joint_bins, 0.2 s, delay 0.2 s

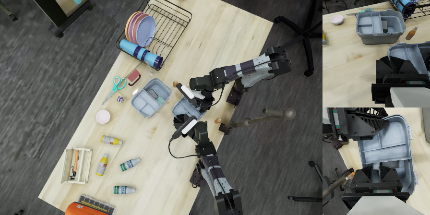R joints 36 75 43 -42 -27 -19, 160 -26 73, -6 52 -85, 85 -42 -32, 20. L joints -50 51 14 3 -24 -15, 245 76 92, 80 -30 -52, -36 -93 -1, 4. Camera 239 257 1244, 9 -16 -98, -90 -45 -1

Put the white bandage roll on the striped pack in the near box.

127 128 128 128 128 128 89 128 128 128 128 128 128 0
